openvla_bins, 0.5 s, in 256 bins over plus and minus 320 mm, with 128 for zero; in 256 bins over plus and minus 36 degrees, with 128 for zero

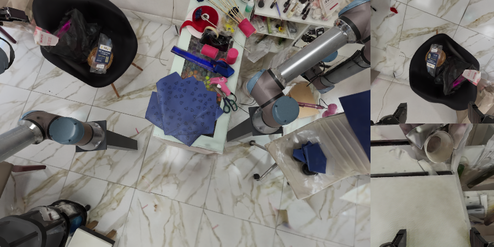R 810 -551 1201, 21 -64 73, -96 -27 5, 88. L -603 -364 666, -4 -31 95, -100 9 -1, 88. Camera 1014, -1 -18 -98

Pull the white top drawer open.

128 130 128 128 128 128 255 128 128 128 128 128 128 255
